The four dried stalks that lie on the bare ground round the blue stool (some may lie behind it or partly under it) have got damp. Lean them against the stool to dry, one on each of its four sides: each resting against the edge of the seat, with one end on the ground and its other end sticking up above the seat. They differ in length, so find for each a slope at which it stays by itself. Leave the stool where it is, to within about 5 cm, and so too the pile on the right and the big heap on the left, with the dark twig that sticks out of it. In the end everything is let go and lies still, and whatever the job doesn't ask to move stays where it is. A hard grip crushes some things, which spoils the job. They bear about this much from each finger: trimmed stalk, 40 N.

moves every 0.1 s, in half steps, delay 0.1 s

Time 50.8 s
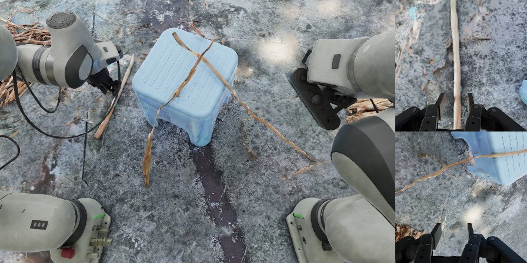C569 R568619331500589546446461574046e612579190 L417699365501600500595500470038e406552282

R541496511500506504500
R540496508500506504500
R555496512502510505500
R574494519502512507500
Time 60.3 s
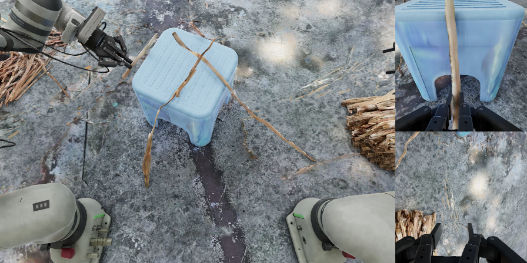C569 R609617341497587549473452584046e606578190 L441677380577553464457501410013e391568308

L498504499
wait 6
L501506498499500497490
L501510496
L501512496497500497490
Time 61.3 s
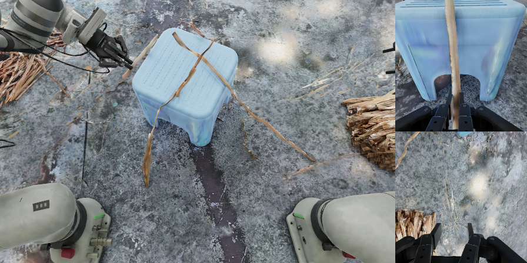C569 R609617341497587549473452584046e606578190 L441679380577553463456501410013e391569308

L503510499
L502506501
L502504501
L502504501501500498525
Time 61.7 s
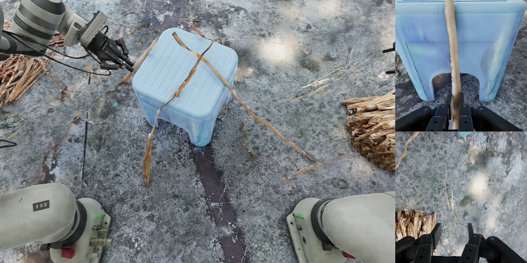C569 R609617341497587549473452584046e606578190 L441680379577552463457500410013e390570309

L502504501501500498525
L502504501501500498525
L501500503501498498516
L493492506501498498510
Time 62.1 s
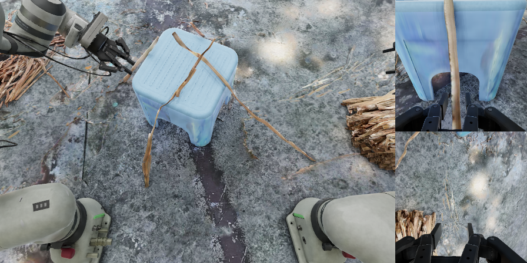C569 R609617341497587549473452584046e606578190 L442681379577552463457500410038e390570309

L485488507
L462474516500500500506
L447464523
L435450527498502499506
